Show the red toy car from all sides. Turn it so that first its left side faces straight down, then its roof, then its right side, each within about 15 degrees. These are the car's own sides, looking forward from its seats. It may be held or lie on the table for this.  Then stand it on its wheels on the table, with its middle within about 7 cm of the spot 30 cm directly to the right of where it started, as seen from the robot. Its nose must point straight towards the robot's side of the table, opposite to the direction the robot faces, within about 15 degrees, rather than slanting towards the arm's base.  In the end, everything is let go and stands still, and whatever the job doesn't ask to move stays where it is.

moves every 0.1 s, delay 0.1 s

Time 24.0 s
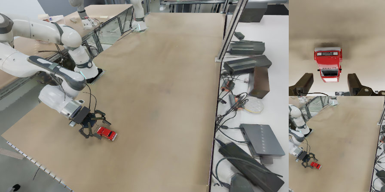C549 R431651319567567470543498590064e322538396

R459447523501499505500e484443558
R472471520501499506500e499456539
R486488514501498506500
R496498507500498506500
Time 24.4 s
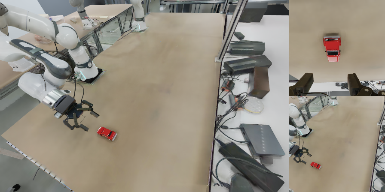C549 R420635324568567470543497590064e313528411

R500501501500499505500
R500500498499499504500
R499499496499499504500
R498499496499500504500
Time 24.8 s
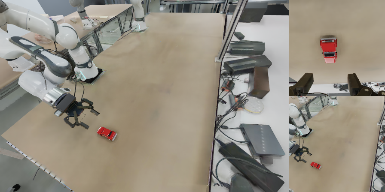C549 R420636326567568471541497591064e314525412

R497498495499500503500
R497498496
R498499496
R499500497
